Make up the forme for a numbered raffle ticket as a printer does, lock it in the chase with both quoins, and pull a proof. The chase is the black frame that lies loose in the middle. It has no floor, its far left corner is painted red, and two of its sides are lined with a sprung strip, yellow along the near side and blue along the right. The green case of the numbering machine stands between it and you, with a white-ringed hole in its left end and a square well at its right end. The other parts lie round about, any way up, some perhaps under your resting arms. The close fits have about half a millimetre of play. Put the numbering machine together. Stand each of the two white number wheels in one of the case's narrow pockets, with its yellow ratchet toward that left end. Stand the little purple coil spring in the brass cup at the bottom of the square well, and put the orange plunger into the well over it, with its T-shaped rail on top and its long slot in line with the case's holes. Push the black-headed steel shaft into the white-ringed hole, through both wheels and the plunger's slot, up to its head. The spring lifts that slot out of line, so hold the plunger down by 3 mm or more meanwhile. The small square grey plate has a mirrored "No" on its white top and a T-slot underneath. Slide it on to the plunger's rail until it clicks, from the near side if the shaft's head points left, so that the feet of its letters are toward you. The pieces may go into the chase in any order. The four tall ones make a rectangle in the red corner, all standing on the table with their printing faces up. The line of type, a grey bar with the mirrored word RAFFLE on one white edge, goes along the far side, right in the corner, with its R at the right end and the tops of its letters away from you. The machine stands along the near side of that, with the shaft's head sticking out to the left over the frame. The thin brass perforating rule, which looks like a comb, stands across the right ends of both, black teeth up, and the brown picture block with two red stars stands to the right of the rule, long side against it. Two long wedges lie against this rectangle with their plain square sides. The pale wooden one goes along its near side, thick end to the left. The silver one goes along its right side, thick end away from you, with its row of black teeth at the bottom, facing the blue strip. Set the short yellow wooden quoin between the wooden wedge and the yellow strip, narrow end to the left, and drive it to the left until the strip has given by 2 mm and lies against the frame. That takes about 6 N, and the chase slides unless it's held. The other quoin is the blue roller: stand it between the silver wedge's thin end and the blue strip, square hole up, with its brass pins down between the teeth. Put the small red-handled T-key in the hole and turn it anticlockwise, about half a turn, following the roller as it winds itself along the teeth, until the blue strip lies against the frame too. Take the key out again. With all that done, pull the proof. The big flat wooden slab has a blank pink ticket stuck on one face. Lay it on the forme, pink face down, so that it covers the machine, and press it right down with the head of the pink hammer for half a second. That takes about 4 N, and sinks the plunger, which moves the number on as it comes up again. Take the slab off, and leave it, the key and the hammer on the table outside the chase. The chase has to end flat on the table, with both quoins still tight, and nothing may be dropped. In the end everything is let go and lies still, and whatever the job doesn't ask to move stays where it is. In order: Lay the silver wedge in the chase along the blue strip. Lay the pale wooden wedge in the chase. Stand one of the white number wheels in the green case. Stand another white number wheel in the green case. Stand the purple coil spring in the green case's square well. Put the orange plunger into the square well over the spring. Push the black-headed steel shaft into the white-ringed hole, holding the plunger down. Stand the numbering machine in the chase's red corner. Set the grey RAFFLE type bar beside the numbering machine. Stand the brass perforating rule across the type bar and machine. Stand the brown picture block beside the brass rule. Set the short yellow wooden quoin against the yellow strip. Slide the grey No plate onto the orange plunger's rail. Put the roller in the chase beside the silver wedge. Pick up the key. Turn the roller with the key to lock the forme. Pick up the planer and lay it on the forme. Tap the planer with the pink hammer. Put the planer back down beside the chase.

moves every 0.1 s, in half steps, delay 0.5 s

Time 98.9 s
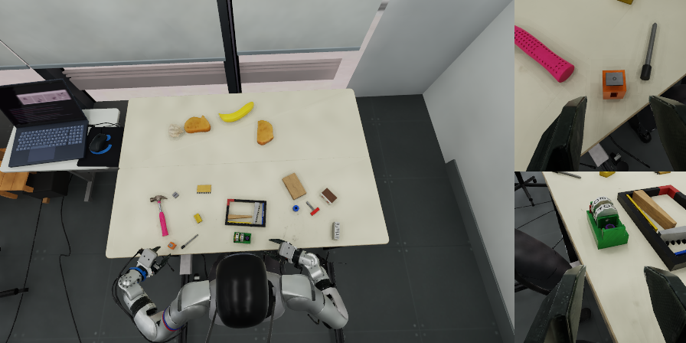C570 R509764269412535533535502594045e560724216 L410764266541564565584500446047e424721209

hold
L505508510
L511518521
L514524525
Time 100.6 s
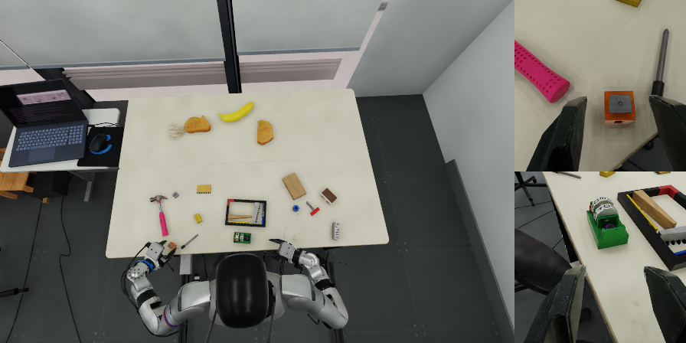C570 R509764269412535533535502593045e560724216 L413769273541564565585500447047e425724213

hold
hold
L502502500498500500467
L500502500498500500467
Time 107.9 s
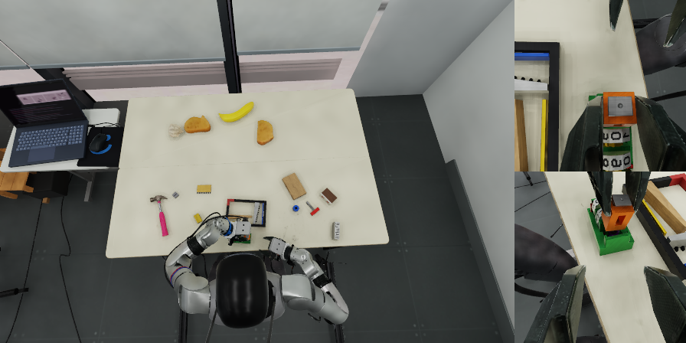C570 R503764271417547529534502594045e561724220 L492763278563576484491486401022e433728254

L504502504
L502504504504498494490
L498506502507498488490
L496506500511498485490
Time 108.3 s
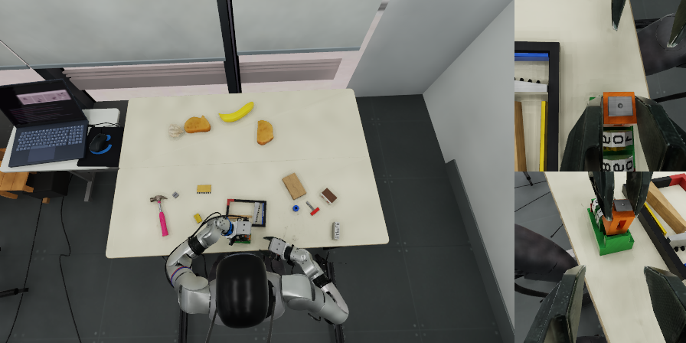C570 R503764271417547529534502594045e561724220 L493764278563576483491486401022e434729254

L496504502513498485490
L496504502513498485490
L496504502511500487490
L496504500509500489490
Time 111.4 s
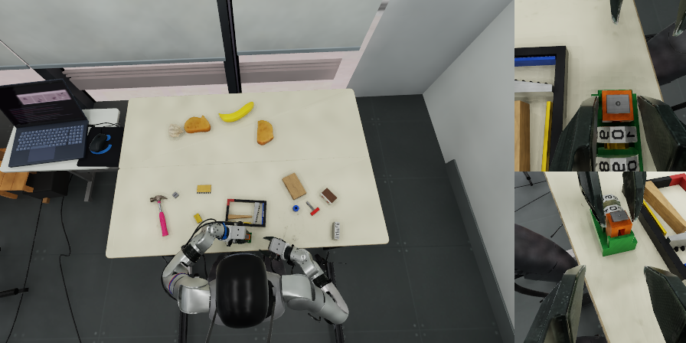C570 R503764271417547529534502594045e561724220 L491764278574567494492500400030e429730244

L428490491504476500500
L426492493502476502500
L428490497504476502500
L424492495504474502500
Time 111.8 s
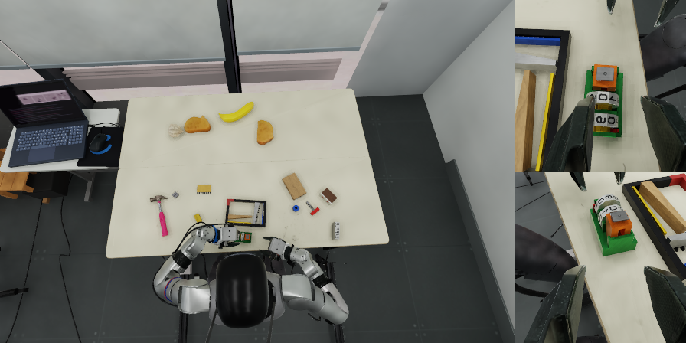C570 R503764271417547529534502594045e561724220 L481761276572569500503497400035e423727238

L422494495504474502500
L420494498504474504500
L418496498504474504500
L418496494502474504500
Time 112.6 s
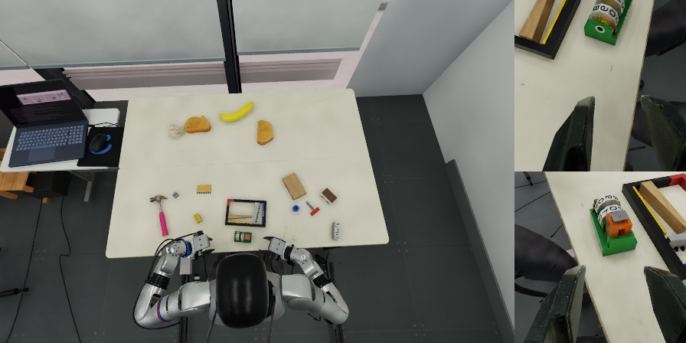C570 R503764271417547529534502594045e561724220 L454761271565573520532497405035e417716218

L412498490500474506500
L419498488500474504500
L442498492502482502500
L452500493502484502500
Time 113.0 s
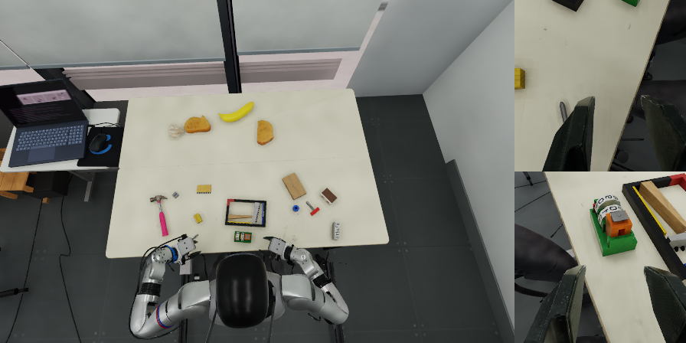C570 R503764271417547529534502594045e561724220 L440762269559576529546498411035e418713213

L456504493500486502500
L457504491500486502500
L461504491498486502500
L466502494500488502500
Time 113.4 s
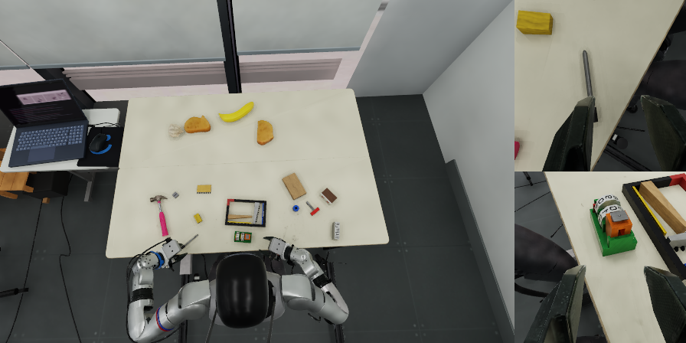C570 R503764271417547529534502594045e561724220 L427762267552577536558499418035e418711210

L474500494500492502500
L482504497
L488510497
L490516495
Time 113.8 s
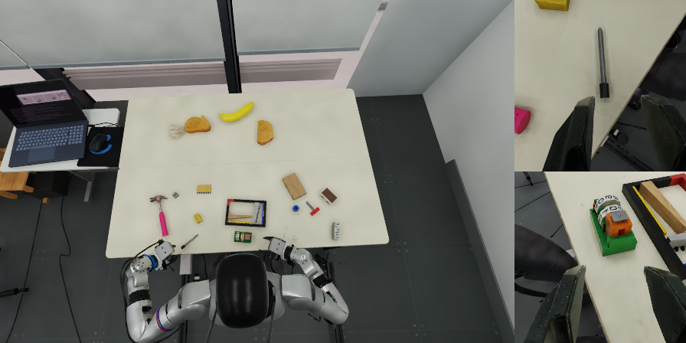C570 R503764271417547529534502594045e561724220 L421763266549578539563500422035e418712210

L491518491
L491514491498496502500
L490508493
L492504493
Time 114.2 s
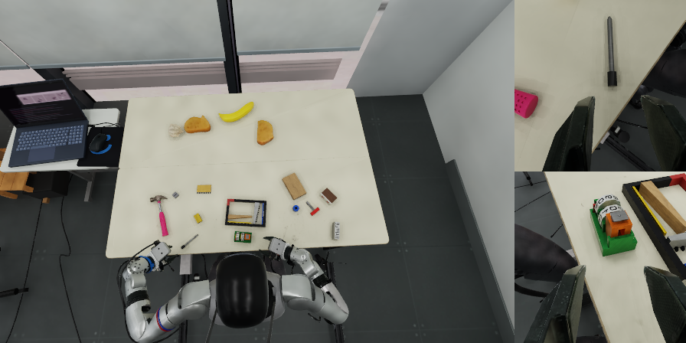C570 R503764271417547529534502594045e561724220 L419764267548577541565501424035e418712210

L492502493
L492502493
L492502493
L492500495
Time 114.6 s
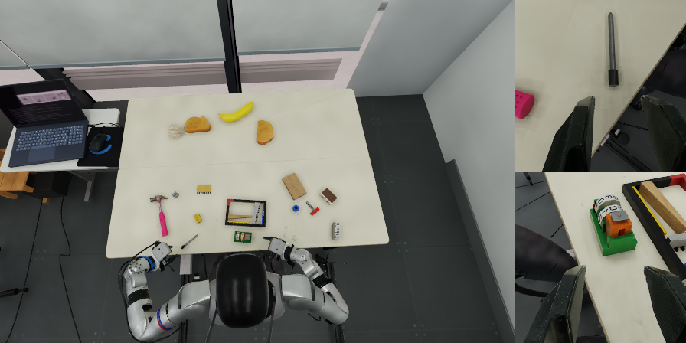C570 R503764271417547529534502594045e561724220 L419766266548577541565500424035e419714211

L494500498
hold
hold
hold
L506512506
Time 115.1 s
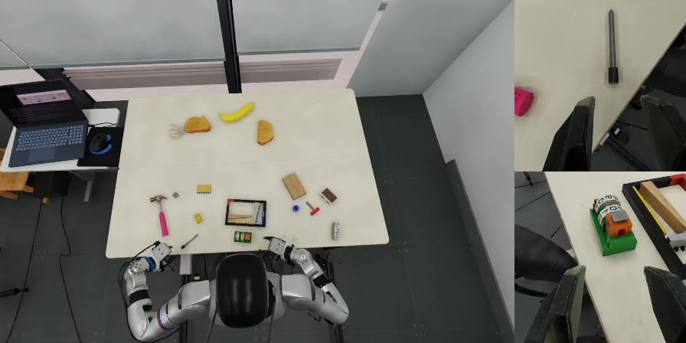C570 R503764271417547529534502594045e561724220 L419766266548578541566500424035e419714211

L513522511
L521530514
L521532510
L518528507
L512520503
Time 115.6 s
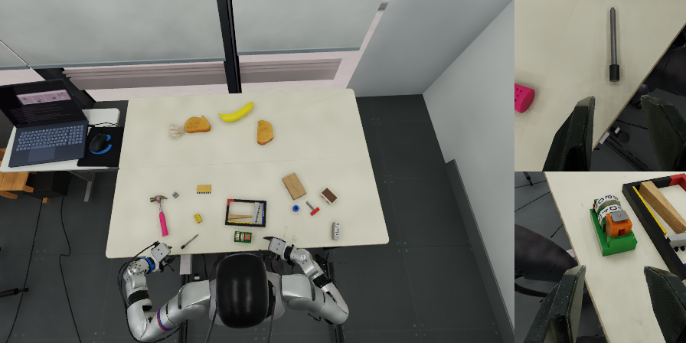C570 R503764271417547529534502594045e561724220 L418767266547578542566501425035e419714211

L510518503
L512516505
L512516505
L512514503
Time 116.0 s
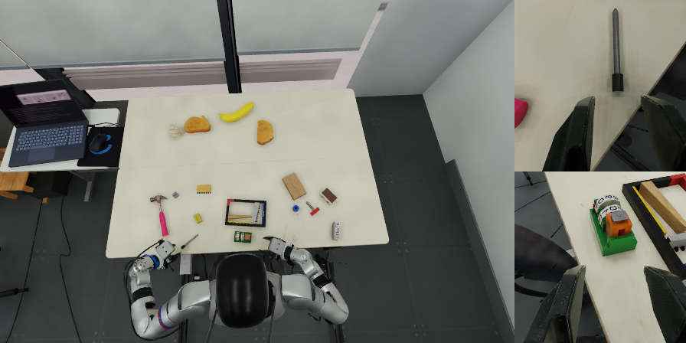C570 R503764271417547529534502594045e561724220 L421771268547578542566501425035e420717212

L512516505
L510514505
L508510503498502500495
L506506500498502500495
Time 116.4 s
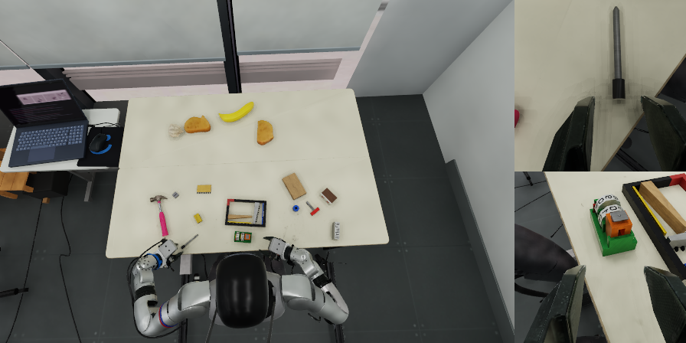C570 R503764271417547529534502594045e561724220 L422774269547578542566501425035e420718213

L504502498
L504502500
L504500500
L504502500
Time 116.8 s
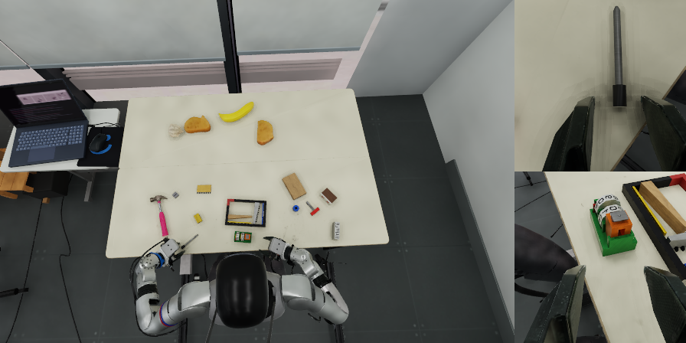C570 R503764271417547529534502594045e561724220 L423775270546578542566501425033e420720214

L504502500500500498469
L504500500500500500469
L502500500500500500483
L502500500500500500491
L500500500500500500492
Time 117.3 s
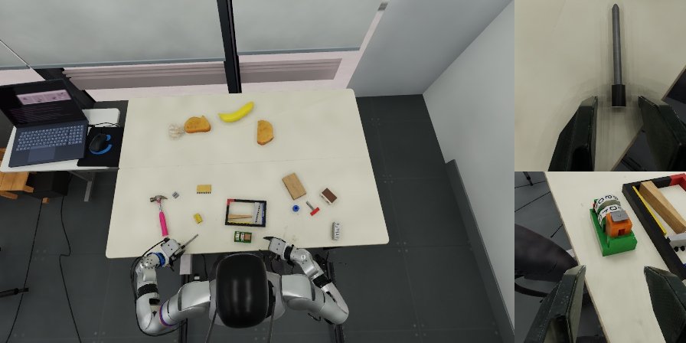C570 R503764271417547529534502594045e561724220 L423776270547578541566500425031e420720214

L500500500500500500492
hold
hold
hold
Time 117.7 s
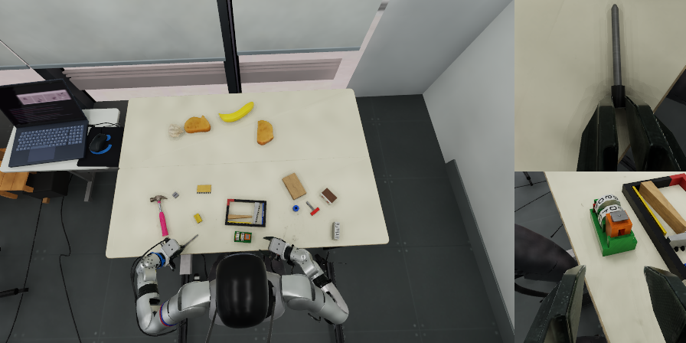C570 R503764271417547529534502594045e561725220 L424776270547578541566500425009e420720214

hold
R488496505499494492463 L500484500
R475492510495490484463 L500470500
R463486515494482474477 L514460507500512500492
R459488513490480467495 L529454520502524496492
R457490513488478465500 L540468525502536496492
R457494509487480463500 L548484523502540496492
R466510504484482467500 L551496520500544498492
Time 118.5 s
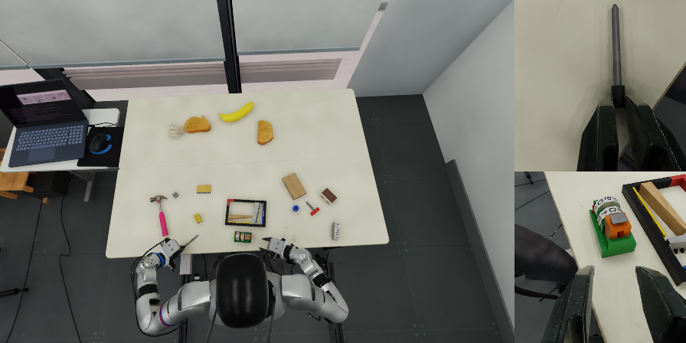C570 R501763273417550527531501595013e561726224 L423775269546580540565500424009e420719214

R474522502488486471500 L547502515498544500492
R490534499489494481500 L545502513498544500492
R498536500495498490500 L545504511498544500491
R504522502 L545504513498544500491
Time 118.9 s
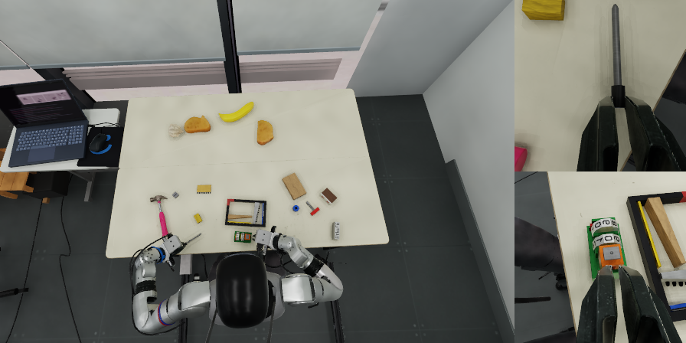C570 R492759278425564515518498598006e558730240 L430768274554577533551501414009e418717218

R500508506 L545504513498544500491
R500500506 L547506513498542500491e502502558
R502500506 L545506511498540500491e502496554
R500498506 L534506502496530500491
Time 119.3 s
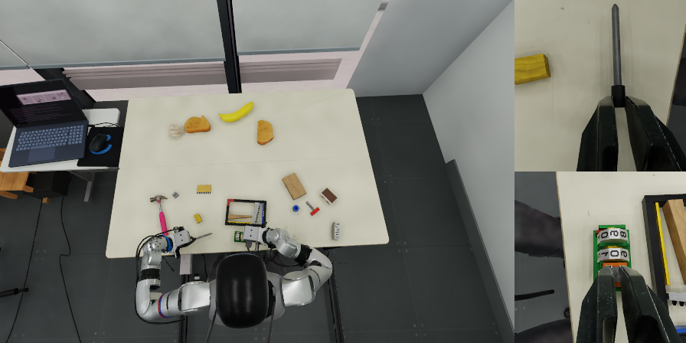C570 R489763277433574506512503599006e553731251 L438768277561577518526502403009e418720226

R500498506 L530508500496516496491
R502498506 L528508500498508496491
R500498506 L524506506
R500498504 L518504507e497492514
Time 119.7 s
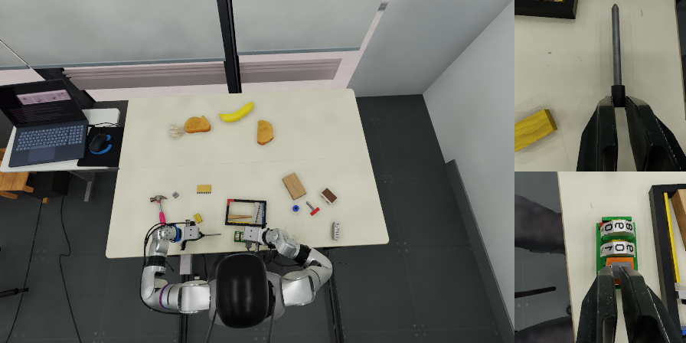C570 R489764277433574505511504599006e553731251 L446768281563578501500502400009e419721235

R500500504 L517502509e497490514
L520502505
L524502506500502498491
L522500506
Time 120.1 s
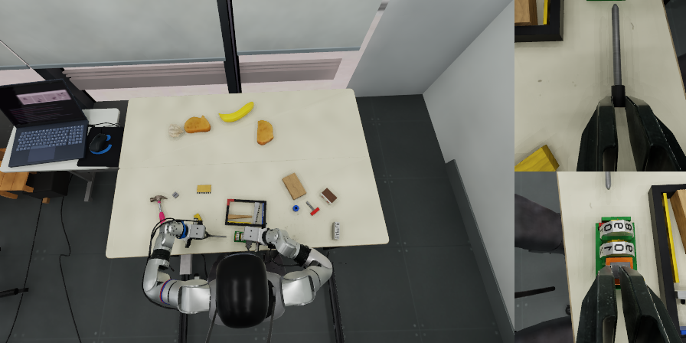C570 R489764277433574505511503599006e553731251 L451770280564577495492500400009e419721239

L514498507
L508498507
L506496506
L503496508
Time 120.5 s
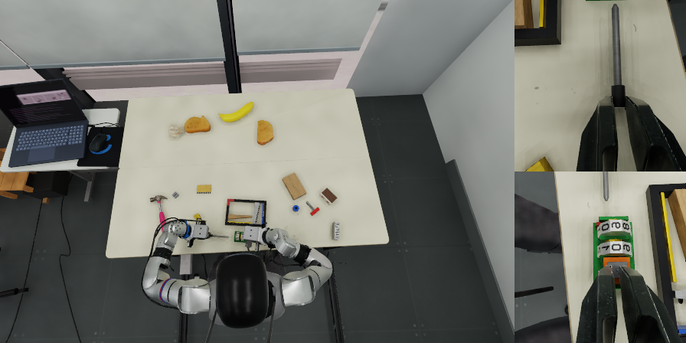C570 R489764278434575506512503599006e553731251 L453772280563577494492499400009e419721240

L503496508
L503496508
L502496504
hold
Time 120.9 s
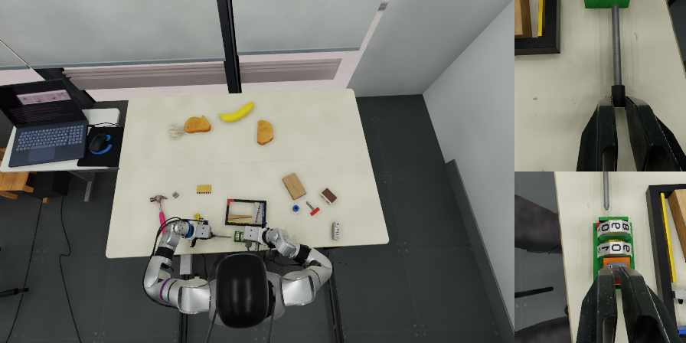C570 R489764278433574506512503599006e553731251 L455772280563577494491499400009e420722241

hold
hold
R504502502 L504498502
R506506504 L506498500
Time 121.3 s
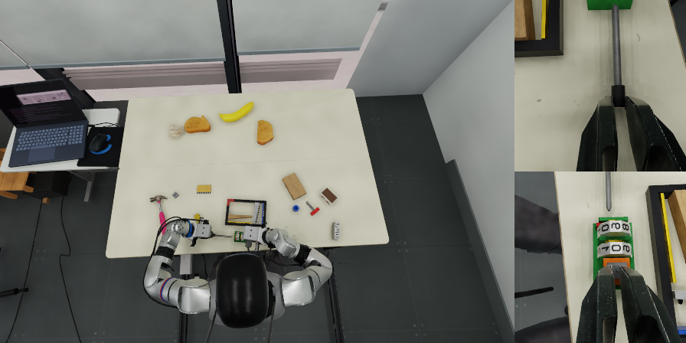C570 R489764278433574506512503599006e553731251 L455772281563577494491500400009e420722241

R506510504 L506498502
R506512500 L508498501
R504514498 L508498501
R504516496 L510498501
R504514496 L506500500
R504510496
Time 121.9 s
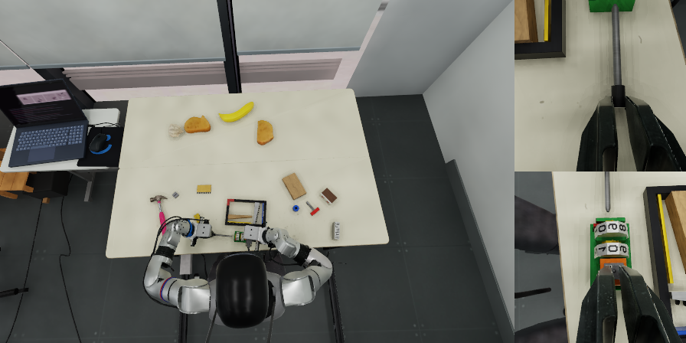C570 R489764279433574507512502599006e553731251 L456771281563577495491500400009e420722241

R506510494
R506508494
R506508494
R506508494
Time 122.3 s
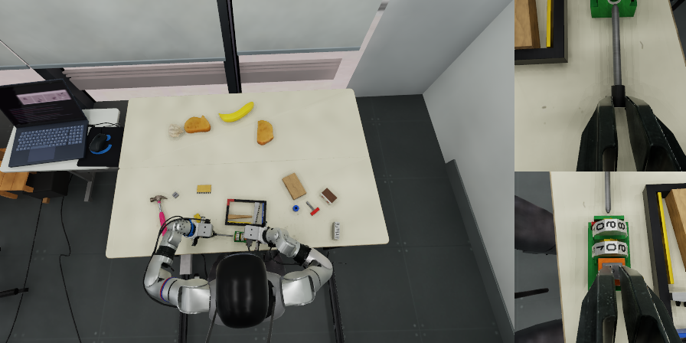C570 R489765279432573506511501599006e553731250 L457771282563577495491500400009e420722241

R504508496
R504506496
R504504496
R502502498
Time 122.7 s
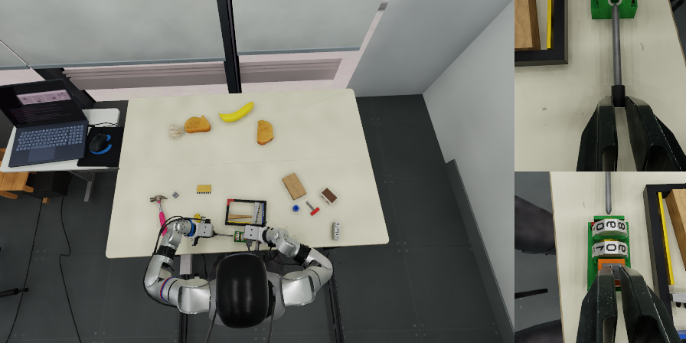C570 R489766279432573506511501599006e553731250 L457771282564577494491500400009e420722241

hold
hold
hold
hold
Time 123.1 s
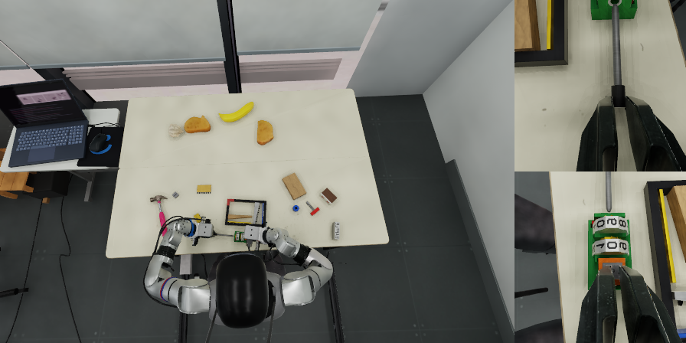C570 R489766279433574506511502599006e553731250 L457771282564577494491500400009e420722241

hold
L502500500
L502502500
L504502498
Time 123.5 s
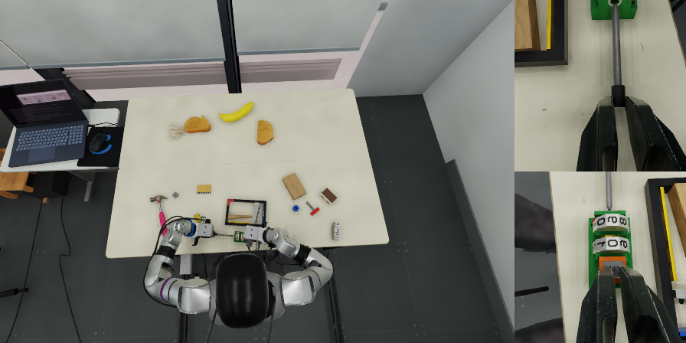C570 R490766279433574506512502599006e554731250 L457771282564577494491500400009e420722241

L504502498
L504500498
L504502498
L506502498
L506502496
L506500498e494492500
L510500497e496492500
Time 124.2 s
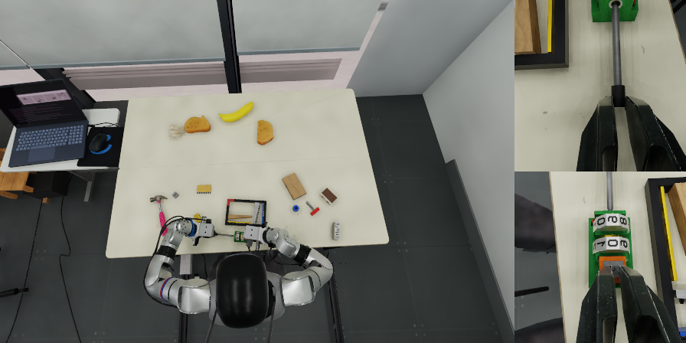C570 R490766279433574506512502599006e554731250 L458771282564577495491501400009e420722241

L512500497
L516502495
L516502495
L516500495
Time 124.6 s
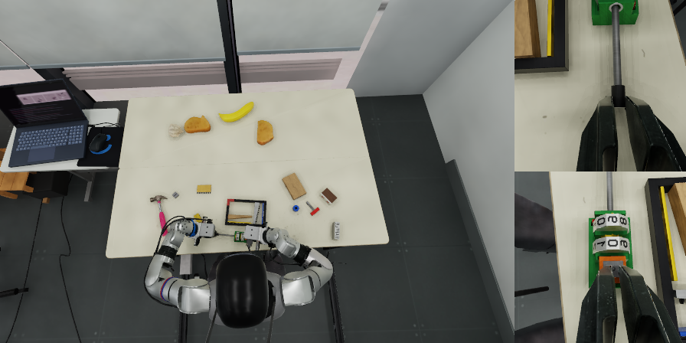C570 R490766279433574506512502599006e554731250 L459771282563577495490501400009e420722242

L514500497
L514500497
L516502497
L516500497
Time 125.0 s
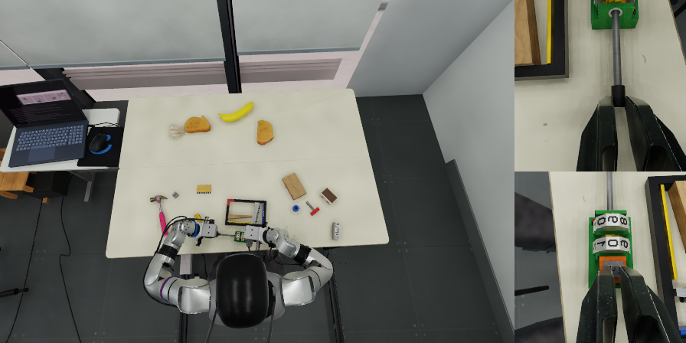C570 R490767279434575506512502599006e554731250 L461771281563577495491501400009e420722242

L516500497
L516500497
L514500497
L514500497
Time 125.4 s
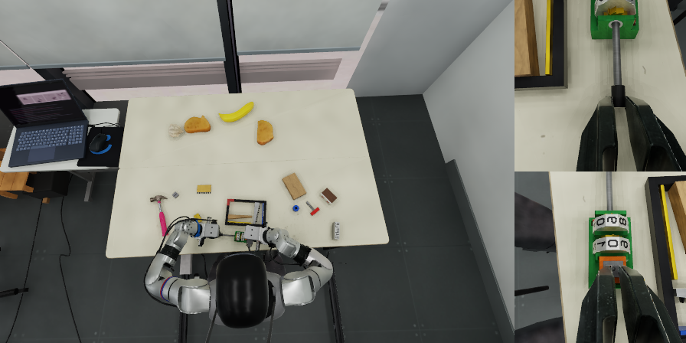C570 R490767279434574506512502599006e554731250 L463771281563577495491500400009e420722242

L516500497
L516500497
L516500499
L516500497
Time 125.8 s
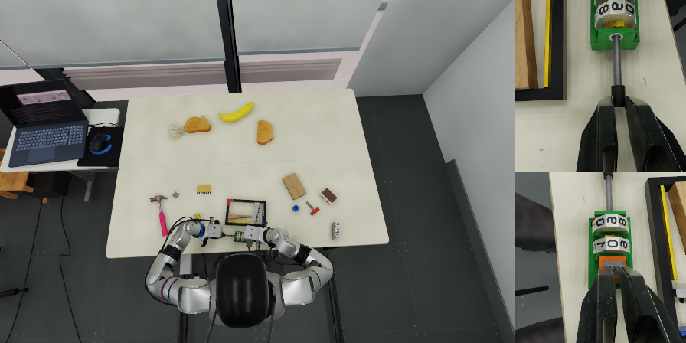C570 R490767279433574506512502599006e554731250 L466771281563577495491500400009e421723242

L516500497
L516500497
L518500497
L514500499
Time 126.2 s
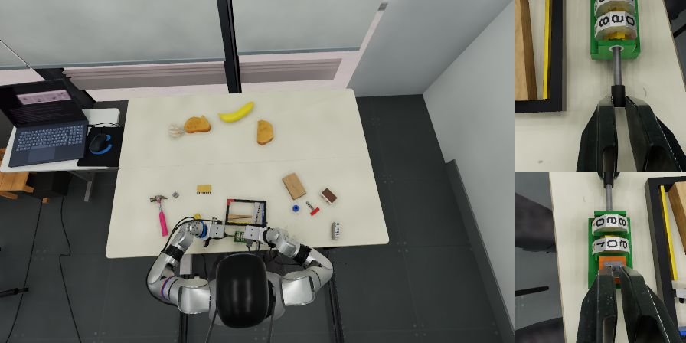C570 R490767279433574506512502599006e554731250 L468771280563577495491500400009e422724243

L514500497
L516500497
L516500497
L514500499
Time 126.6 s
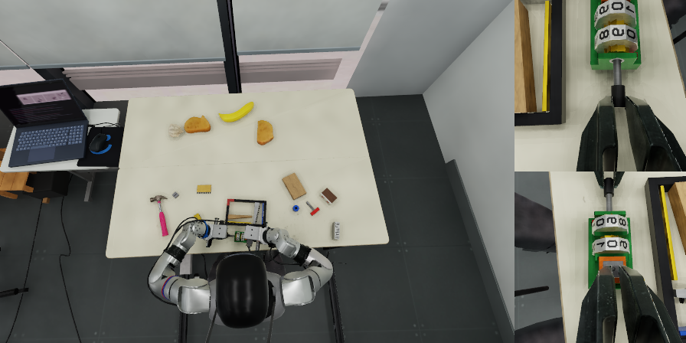C570 R490767279433574506512502599006e554731250 L471771280564577495491500400009e422724243

L512500499
L512500499
L512498497
L510498499
